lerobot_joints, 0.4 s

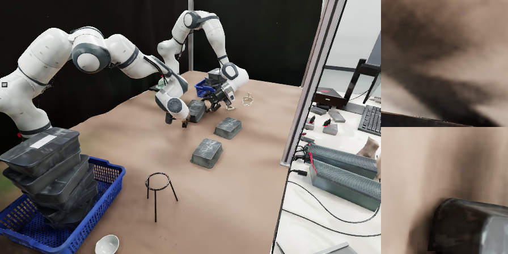R joints 33 51 21 -95 73 150 140, 388 107 23, -24 74 -63, -19 60 78, 0. L joints -10 38 -5 -108 -39 106 -55, 419 255 52, -61 -51 -60, 78 -52 -35, 88. Camera 948 -853 630, -42 75 -51, 87 49 0
{"right_j1.pos": 33.2, "right_j2.pos": 51.0, "right_j3.pos": 20.6, "right_j4.pos": -95.5, "right_j5.pos": 72.7, "right_j6.pos": 149.7, "right_j7.pos": 140.3, "right_grip.pos": 0, "left_j1.pos": -9.6, "left_j2.pos": 38.2, "left_j3.pos": -5.4, "left_j4.pos": -108.3, "left_j5.pos": -38.7, "left_j6.pos": 105.5, "left_j7.pos": -55.5, "left_grip.pos": 100}

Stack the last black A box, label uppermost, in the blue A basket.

{"right_j1.pos": 33.5, "right_j2.pos": 51.1, "right_j3.pos": 21.1, "right_j4.pos": -95.5, "right_j5.pos": 72.7, "right_j6.pos": 149.3, "right_j7.pos": 140.6, "right_grip.pos": 0, "left_j1.pos": -13.5, "left_j2.pos": 37.8, "left_j3.pos": -3.8, "left_j4.pos": -106.0, "left_j5.pos": -40.0, "left_j6.pos": 103.5, "left_j7.pos": -77.2, "left_grip.pos": 100}
